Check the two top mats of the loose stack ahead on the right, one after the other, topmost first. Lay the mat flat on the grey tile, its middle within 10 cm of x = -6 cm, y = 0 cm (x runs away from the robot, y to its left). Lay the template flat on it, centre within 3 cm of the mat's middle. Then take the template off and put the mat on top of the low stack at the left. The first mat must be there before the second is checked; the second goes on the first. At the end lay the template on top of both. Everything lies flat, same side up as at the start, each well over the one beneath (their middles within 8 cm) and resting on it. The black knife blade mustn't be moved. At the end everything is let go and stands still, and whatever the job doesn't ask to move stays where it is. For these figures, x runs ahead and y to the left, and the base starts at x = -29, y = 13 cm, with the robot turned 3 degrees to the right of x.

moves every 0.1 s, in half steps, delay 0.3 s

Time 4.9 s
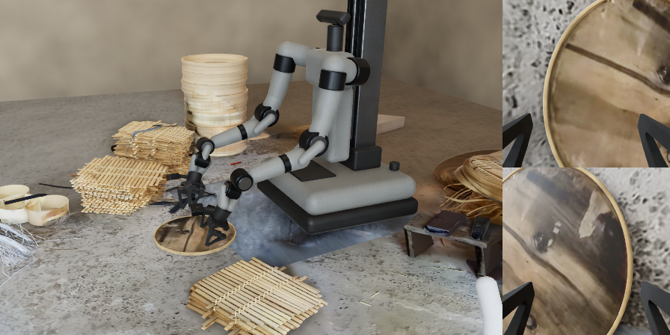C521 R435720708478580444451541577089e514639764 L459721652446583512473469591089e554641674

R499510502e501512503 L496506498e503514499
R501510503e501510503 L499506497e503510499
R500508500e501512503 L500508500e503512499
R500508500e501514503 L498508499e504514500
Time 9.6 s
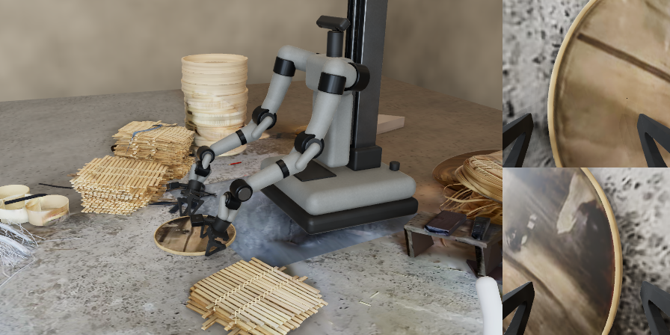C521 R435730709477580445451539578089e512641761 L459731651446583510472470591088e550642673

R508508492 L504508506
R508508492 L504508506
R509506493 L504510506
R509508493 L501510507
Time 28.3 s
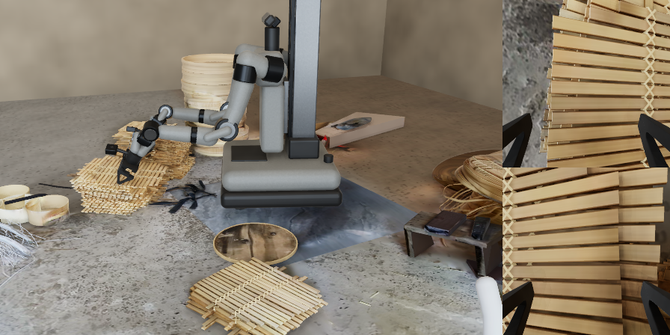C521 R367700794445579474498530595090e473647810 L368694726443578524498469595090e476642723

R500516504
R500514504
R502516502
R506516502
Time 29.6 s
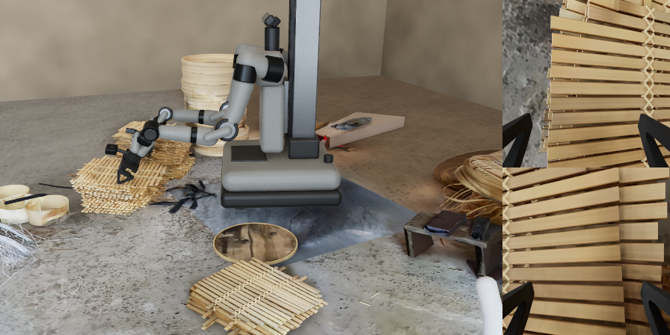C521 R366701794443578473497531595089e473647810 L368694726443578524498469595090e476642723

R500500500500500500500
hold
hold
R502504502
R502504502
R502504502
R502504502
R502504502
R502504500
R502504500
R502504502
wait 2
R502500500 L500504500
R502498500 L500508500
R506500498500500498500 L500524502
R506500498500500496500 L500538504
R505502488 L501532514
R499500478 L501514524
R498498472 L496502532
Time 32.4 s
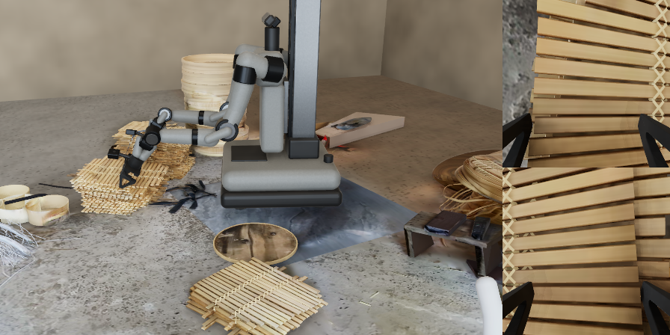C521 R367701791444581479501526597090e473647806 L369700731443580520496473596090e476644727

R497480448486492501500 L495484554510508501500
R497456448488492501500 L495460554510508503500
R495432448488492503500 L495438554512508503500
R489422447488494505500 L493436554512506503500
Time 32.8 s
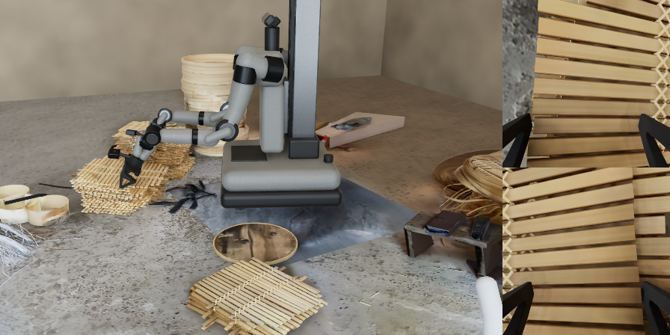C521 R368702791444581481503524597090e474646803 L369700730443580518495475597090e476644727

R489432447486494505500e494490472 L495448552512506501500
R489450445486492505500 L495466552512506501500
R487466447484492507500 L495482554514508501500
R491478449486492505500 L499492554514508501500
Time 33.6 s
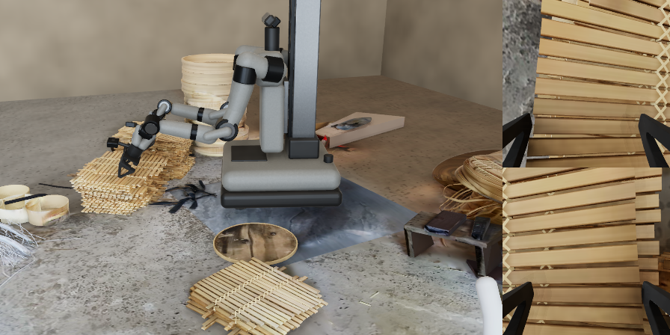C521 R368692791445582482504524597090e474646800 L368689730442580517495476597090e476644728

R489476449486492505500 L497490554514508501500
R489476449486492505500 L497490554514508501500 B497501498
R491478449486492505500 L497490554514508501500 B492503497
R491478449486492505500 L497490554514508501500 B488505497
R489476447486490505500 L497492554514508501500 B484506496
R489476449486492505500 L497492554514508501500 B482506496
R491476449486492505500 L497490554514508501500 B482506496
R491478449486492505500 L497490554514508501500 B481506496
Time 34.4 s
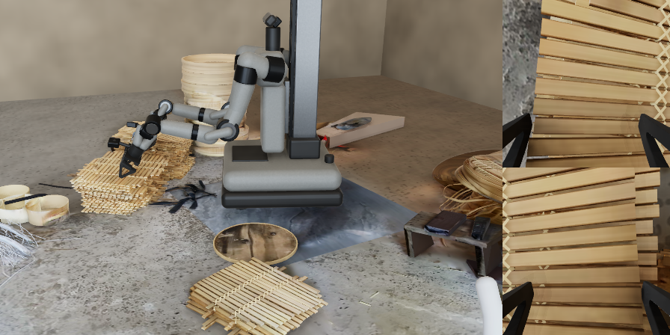C521 R370692791445582482504524597090e476646800 L370690731442580517495476597090e477644728

R489476449486492505500 L497490554514508501500 B482507496
R489476449486492505500 L497490554514508501500 B482507496
R488476449486492505500 L497490554514508501500 B482507496
R490476449486492505500 L498490554514508501500 B482506496
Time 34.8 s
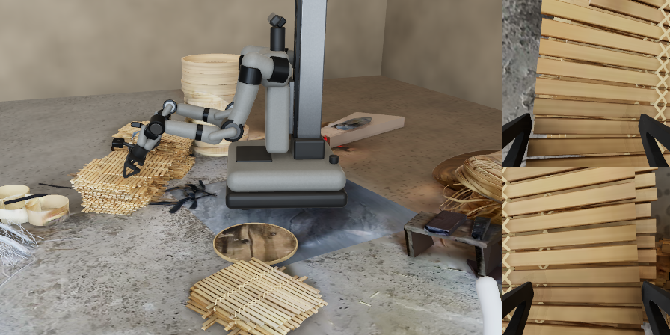C521 R375692791445582483505524597090e481646799 L374690731442580517496476597090e481644727

R490476450486492505500 L498490554514508501500 B481506496
R488476449486492505500 L498490554514508501500 B481506496
R488476449486492505500 L498490554514508501500 B481507496
R488476450486492505500 L498492554514508501500 B482507496
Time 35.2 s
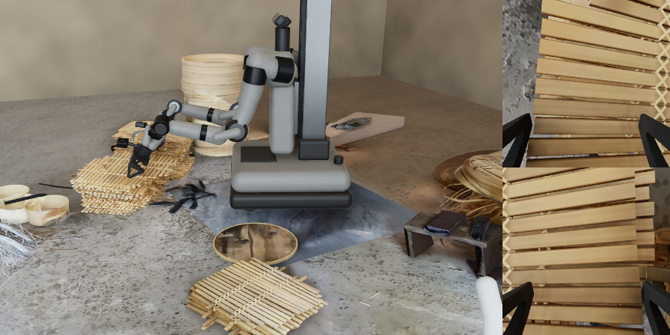C521 R380692791445582483506524597090e486646798 L379690730443580518497476597090e486644726

R490476450486492505500 L498490554514508500500 B482507496
R490478450486492506500 L498490554514508500500 B482506496
R488476450486492506500 L498490554514508500500 B482506497
R487476450486492506500 L498492554514508500500 B481506496
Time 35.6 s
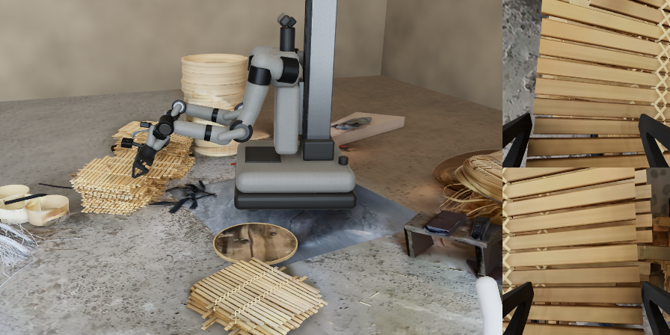C521 R385692791445582484506524597090e491646797 L383690730443580518497476597090e490644725

R487476450486492506500 L499490554514508500500 B482506496
R487476450486492506500 L499490554514508500500 B481507496
R489478450486492506500 L499490554514508500500 B482507496
R489478450486492506500 L499490554514508500500 B482507496
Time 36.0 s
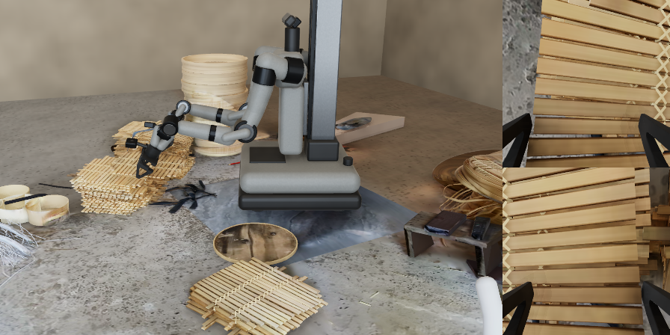C521 R390692790444582484507524597090e496646796 L387689730443580519498476597090e494644724

R487476450486492506500 L499490554514508500500 B482506496
R487476450486492506500 L499490554514508500500 B482506496
R487476450486492506500 L499492554514508500500 B481506496
R489478450486492506500 L499492554514508500500 B481506496
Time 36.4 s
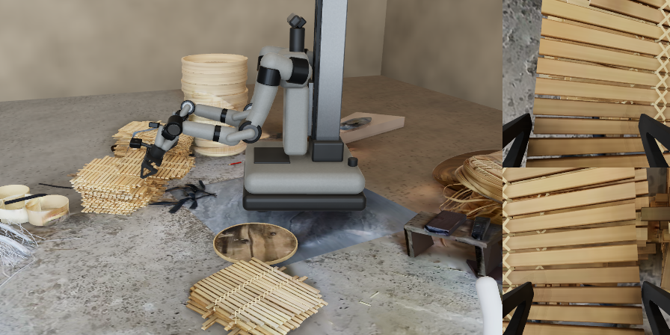C521 R395692790444582484508524597090e501646795 L392689730443580519499476597090e498644722

R489478450486492506500 L499490554514508500500 B481507496
R486476450486492506500 L500490554514508500500 B481507496
R486476450486492506500 L500490554514508500500 B482507496
R486476450486492506500 L500490554514508500500 B482506497
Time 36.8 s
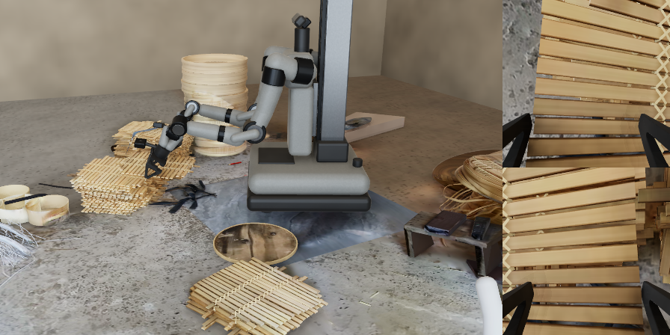C521 R399692790444582485509524597090e505646794 L396689730443580520500476597090e503644721

R488476450486492506500 L500490554514508500500 B482506497
R488478450486492506500 L500490554514508500500 B482506496
R486476450486492506500 L500490554514508500500 B482506496
R486476450486492506500 L500490554514508500500 B482507496
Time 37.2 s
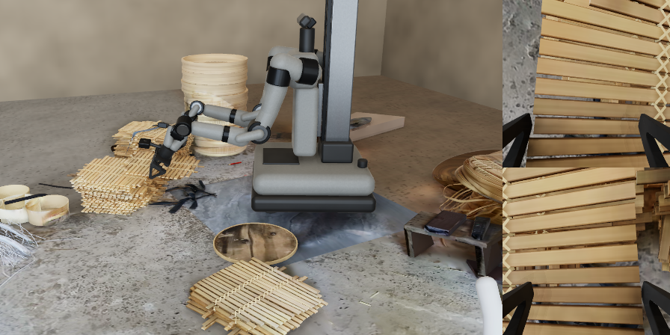C521 R405692789444582485510524597090e511646792 L401689729443580520501476597090e508644720

R486476450486492506500 L500490554514508500500 B482507496
R488476450486492506500 L500490554514508500500 B481507496
R488478450486492506500 L501490554514508500500 B481506496
R485476450486492506500 L503492554514508500500 B481506496
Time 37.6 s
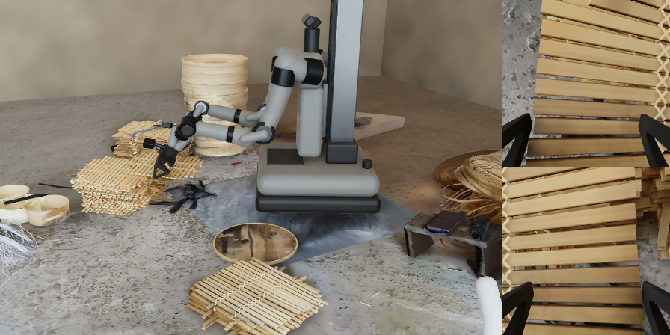C521 R409692789444582486510524597090e515646791 L405689729444580521501476597090e511644719

R485476450488492506500 L503492554514508500500 B482506496
R485476450486492506500 L501492554514508500500 B482506496
R485476450486492506500 L501492554514508500500 B482506496
R487478450486492506500 L501490554514508500500 B482506496
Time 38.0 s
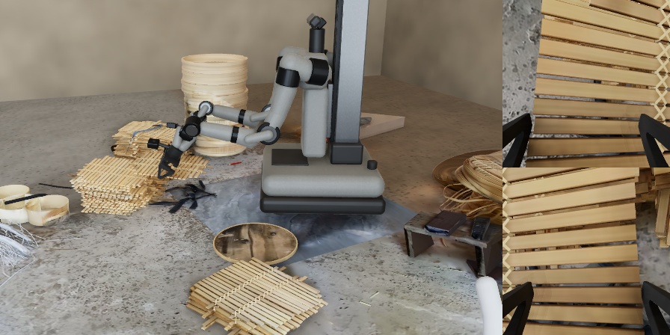C521 R414692789444582486511524596090e520646790 L409689729444580521502476597090e516644718

R487478450486492506500 L501490554514508500500 B482507496
R485476450486492506500 L501490554514508500500 B482507496
R485476450486492506500 L501490554514508500500 B482507500
R485476450486492506500 L502490554514508500500 B482507504
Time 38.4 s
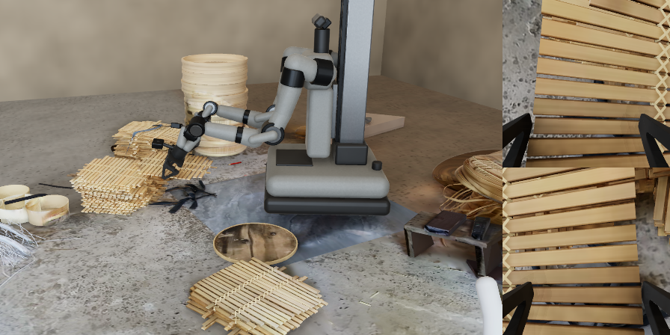C521 R419692788444582487512524596090e525646789 L414689728444580522503476597090e520644716

R486478450486492506500 L502490554514508500500 B482507506
R484476450486492506500 L502490554514508500500 B482508506
R485476450486490506500 L501492554514508500500 B482508507
R485476450486490506500 L501492554514508500500 B482508507
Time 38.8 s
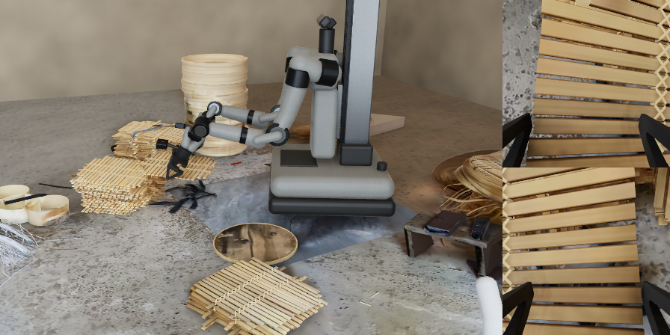C521 R424692787444582487512524596090e530646787 L418689727444580522503476597090e524644715

R487480450486492504500 L501490554514508500500 B482508507
R489480450488492504500 L501490556514510500500 B482508507
R489480450488492504500 L501490556514510500500 B482508507
R488478450488492506500 L500492556514508500500 B482508508
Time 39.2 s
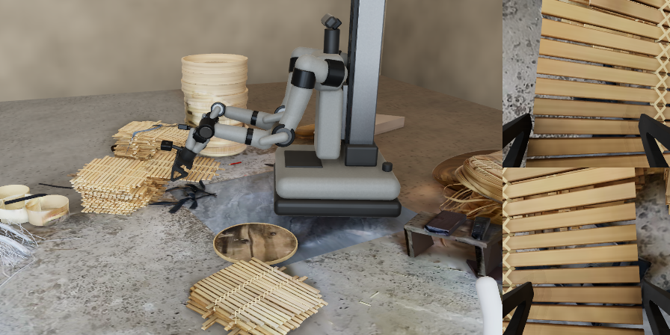C521 R428693782444581486511524596090e534646784 L423689722444580521502476597090e530644712

R488478450488492506500 L502492556514508500500 B482508508
R488476450488492506500 L502492556514510500500 B483508507
R486474450488492506500 L500492554514510500500 B483508507
R486474450488492506500 L500492554514508500500 B483508507
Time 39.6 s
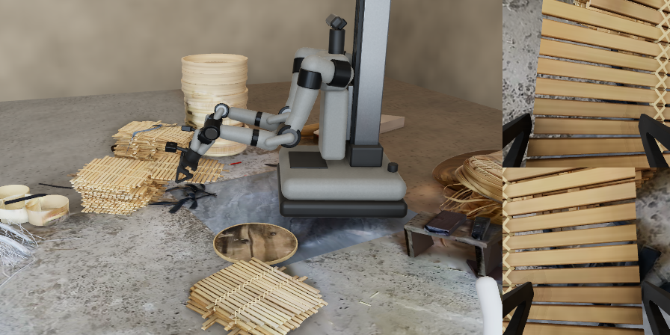C521 R432693778444582485509524597090e538646781 L428689717443580520500476597090e535644709

R487474450488492506500 L501492556514508500500 B482507507
R489476450488492506500 L501492556514508500500 B482507508
R489476450488492506500 L499492554514508500500 B482508508
R487474450488492506500 L499492554512510500500 B482508508
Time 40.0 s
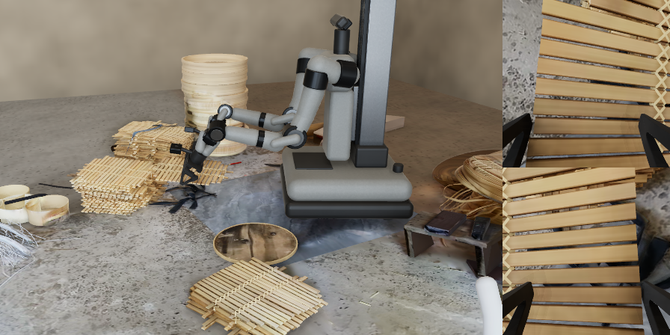C521 R436693773445582484508524597090e542646778 L433689713443580519499476597090e540644706

R487472450488492506500 L498490556512510500500 B482508507
R488474450488492506500 L498490556514508500500 B482508507
R488476450488492506500 L500492556514508501500 B483508507
R490476450488492506500 L500492556514508501500 B483508507
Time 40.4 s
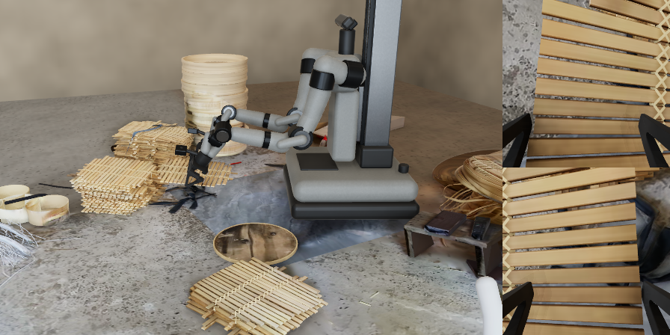C521 R441693769445582483506524597090e546646775 L439689708443580518497476597090e546644703

R490476450488492505500 L498492554514508501500 B483508507
R488474449488492505500 L497492554512508501500 B482508507
R489472449488492505500 L497490556514510501500 B482508508
R489474449488492505500 L497490554514508501500 B482508508
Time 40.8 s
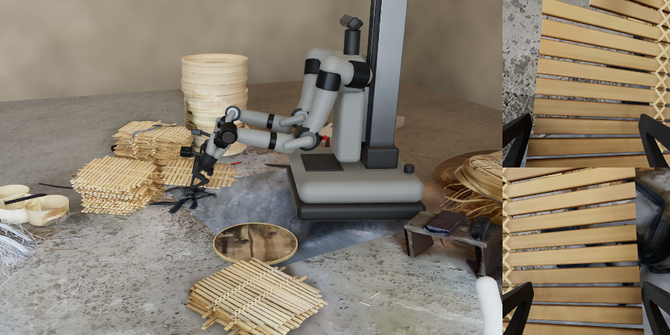C521 R445693764445582482505524597090e550646773 L444689704442580518496476597090e551644700

R489476449488492505500 L497492556514508501500 B482508508
R489476449488492505500 L499492554514508501500 B483508507
R491476449488492505500 L496490556514508501500 B487506505
R492476449488492505500 L496490556514510501500 B492504502
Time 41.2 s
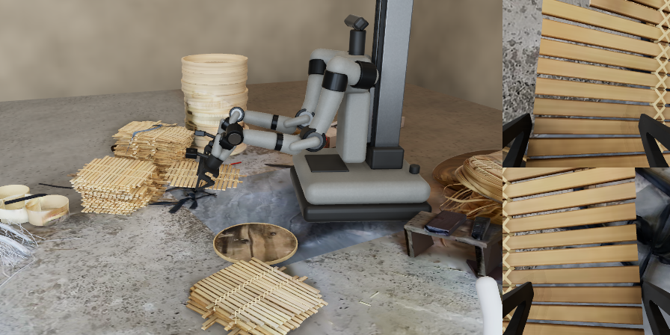C521 R449693760445582481503524597090e555646770 L449689700442580517494476597090e556644698

R490476449488492505500 L496492554514510501500
R490474449488492505500 L496490556514508501500
R490474449488492505500 L498492556514508501500
R492476449488492505500 L498492556514508501500
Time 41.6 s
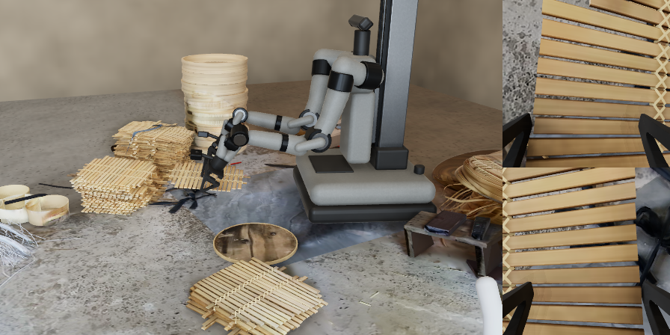C521 R453693757446582481502524597090e558646768 L453689697442580516493476597090e560644696

R502486454488490503500 L505504561512512499500
R509496461488488503500 L515514565512514497500
R532522472486486499500 L536542577512518495500
R552546480486484497500 L552564584515522493500
R573566488486482495500 L571584594515524491500
R583574490486480493500 L581588594515524491500
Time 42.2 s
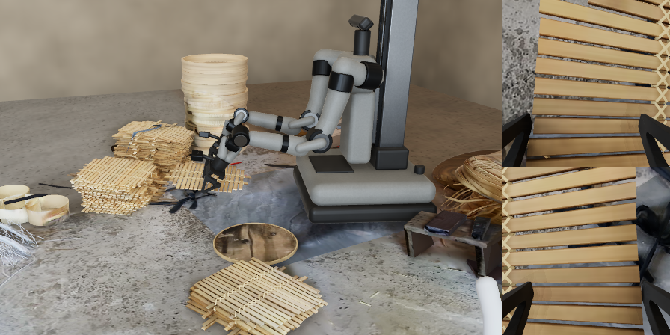C521 R454694758446582481501524597090e560648770 L455692698443581517495476597090e562645695

R593568495486484495500 L591580597515522493500
R595558495486486497500 L599572598512520495500
R601546494484490501500 L607560596512514497500
R605540494484492503500 L613554597512510497500
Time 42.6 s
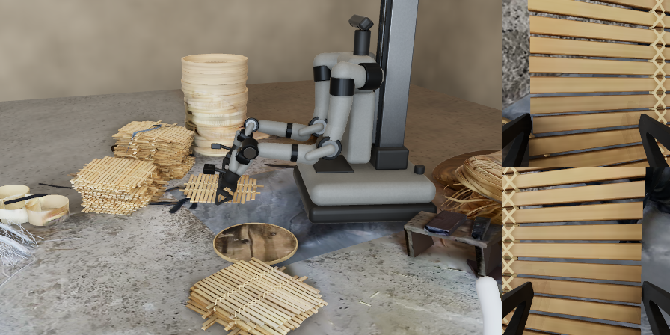C521 R470710766452585478497523597090e572655778 L469708706451584523504476597090e572651694

R591536487484494505500 L602550588512508497500
R578536482484494503500 L590548583514508497500
R551524466482492505500 L565536567512506499500
R529514460482492505500 L547526562512506501500
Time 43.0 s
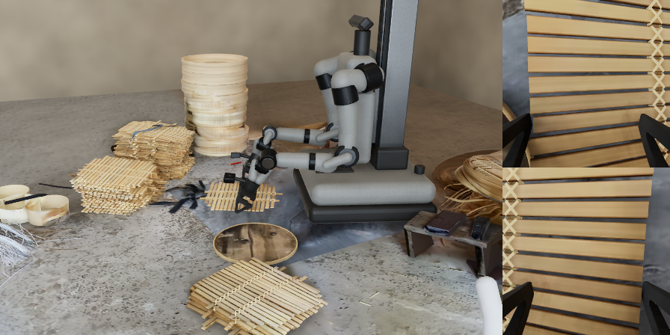C521 R491722776455587478496522597090e591662785 L488721716453585526509476597090e588658695

R513502455482494505500 L532514555512506501500
R508496452483494507500 L528506554512506499500
R495486458483494507500 L517498545512506499500e515506515
R493486461484494505500 L509496539512506501500e509504513
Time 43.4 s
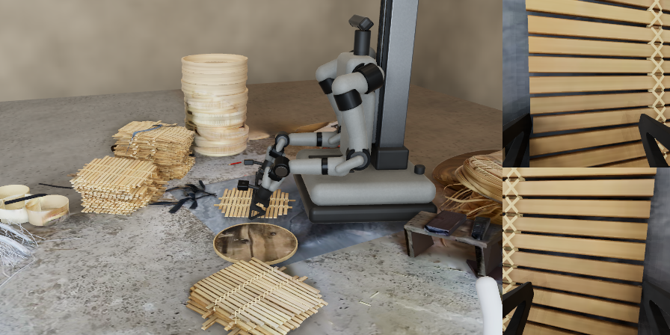C521 R504731780456587478496522597090e602663787 L500729720454585526509475597090e598661696

R487484481484494505500 L502494520514504501500
R488484499486494505500 L502494500514504499500
R489480515490496505500 L503488484510504499500
R490478529494498504500 L500484470
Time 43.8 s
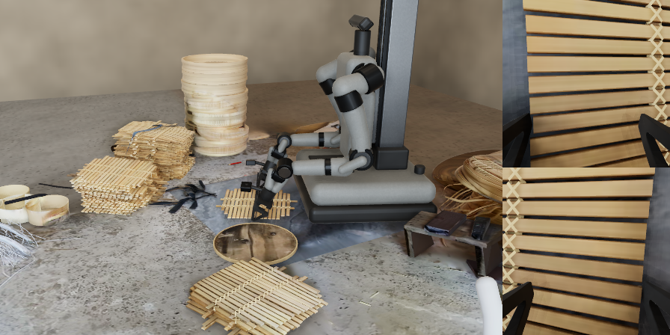C521 R505731780455586476495524597090e604662788 L502730720454585527510475596090e601661696

R485446507 L499452466
R484420479500496502500 L499428462502496500500
R474432416496490506500 L501444432502492502500
R473470380494486504500 L510484396500488500500
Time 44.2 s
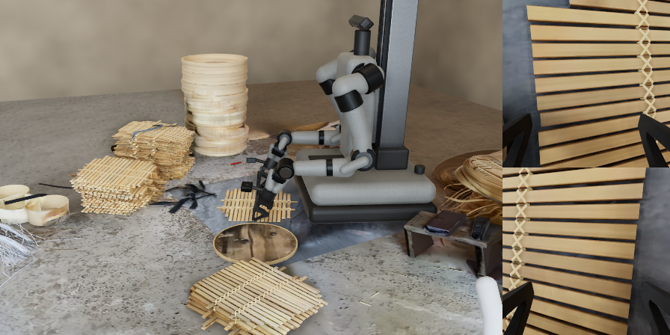C521 R506729783456585470493530595090e605662791 L503727718455583533512470595090e602660693

R476492362494484502500 L527512374498488494500
R475494372496486502500 L525508386500488496500
R470488371496486504500 L517502387502488498500
R466486369496488504500 L517502385502488498500
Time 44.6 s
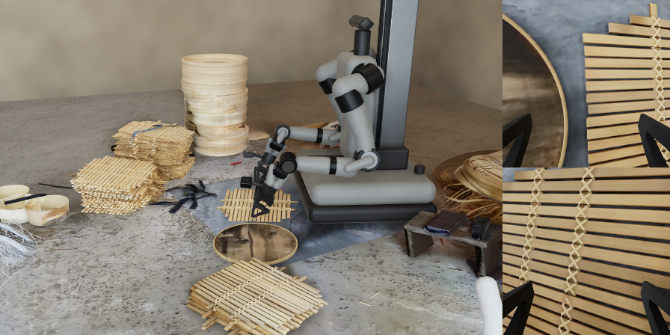C521 R504719766458584465486532594090e602662788 L503718701452582529507470595090e605659688

R474488422498494504500e465498481 L511504431500494498500e506492476
R480488474e479500508 L501502482e501498492
R485492509e488502521 L497502512e500502502
R484494455500494504500 L504500456502494502500
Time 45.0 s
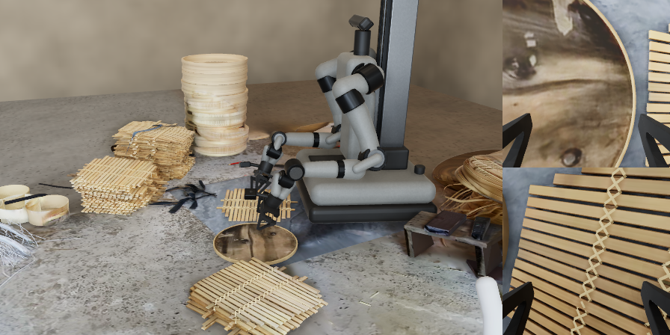C521 R501720738464583458477536590090e595662780 L507719674451584524497471596090e608657681

R484494447498494502500e473496490 L504500452502494502500e501496486
R485488463496496504500e480498500 L503502466e499496488
R476486446498496504500 L505502460504496498500
R482492450498494504500e471494490 L503502460504496500500e497494486
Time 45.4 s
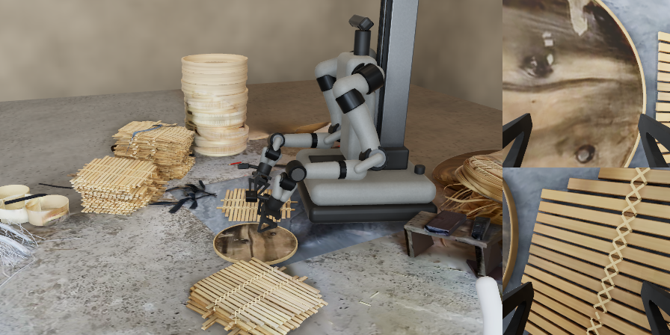C521 R501720735464583458476535590090e592661780 L507719672450583524497470595090e608657679

R489488463496496504500e478498502 L501498466e499498490
R478488444498494504500 L498496452500494502500
R480492452500494504500e465492489 L501500458e495494486
R481486410494490504500 L506500420500490500500
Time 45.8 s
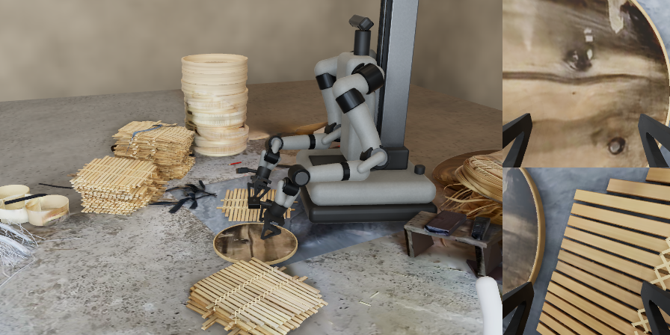C521 R500720725466582455472537588090e588660777 L509720664450584523493470595090e608655676

R472484392496490504500 L505496402502490502500
R472486364496486502500 L511498377500488500500
R471492382494488504500 L506510396498490500500
R469508411494492506500 L500526426500492502500
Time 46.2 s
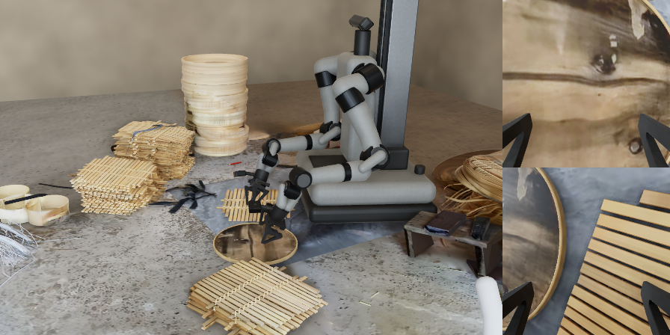C521 R499721714469582452468538587090e582658774 L510720653449583522490469594090e607653673

R482524452496496504500 L499538464
R487528483 L499540492
R488514499 L498524504
R488498497 L494506502
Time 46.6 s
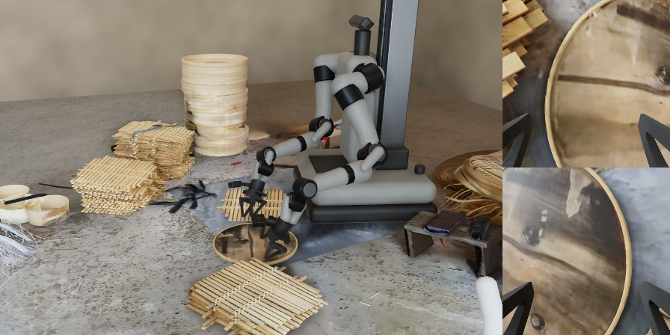C521 R496723693472581448461541583090e571652764 L512723633447583517483470594090e604650667

R485488493 L492496499
R486488495 L494498500
R484486495
R488490495
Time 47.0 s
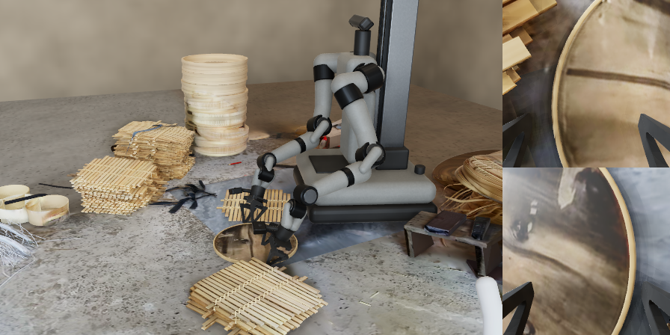C521 R497728693473581448462541583090e568650763 L513728633448583517483470594090e602649667

R490492497
R494496498
hold
hold
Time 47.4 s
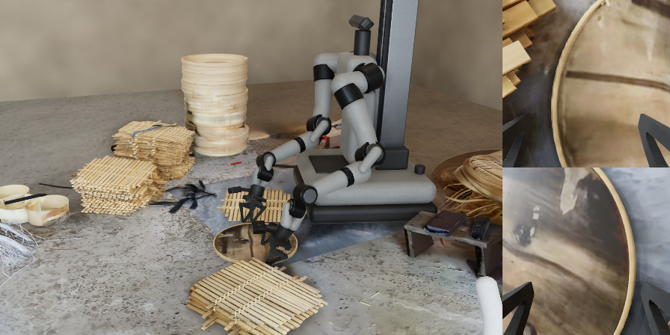C521 R496727692473581448461540583090e568650763 L512728633447583517483470594090e602649667

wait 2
R500500504 L502502506
R504504506 L503504512
R505510508 L503508512
R509518507 L506512506
R508516505 L506512500
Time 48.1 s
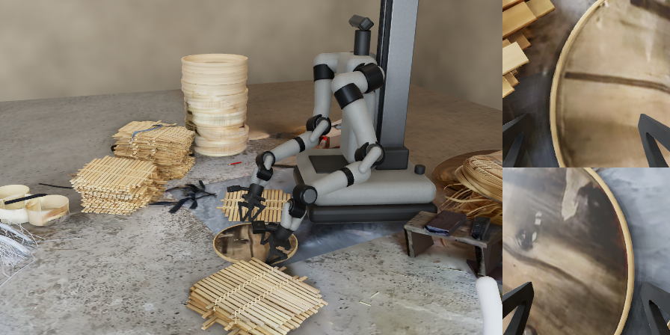C521 R494725692471580447461540583090e568650763 L512727634447583518483469594090e602650667

R508516501 L504512498
R508518501 L504514498
R506518502 L502514500
R502512502 L502512500
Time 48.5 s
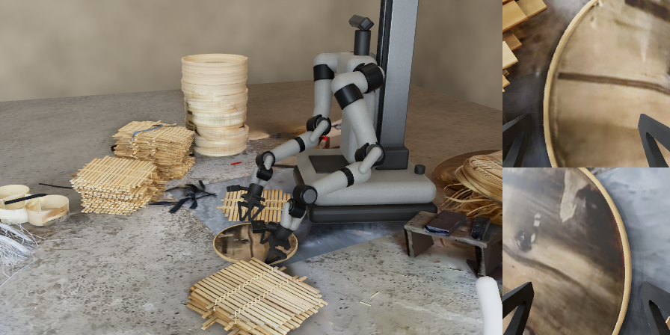C521 R494726693471580447461541583090e568650763 L512728635446582518483469594090e602650668

R500510500 L498510500
R502512500 L500510498
R502514502 L502510498
R502512502 L502510500
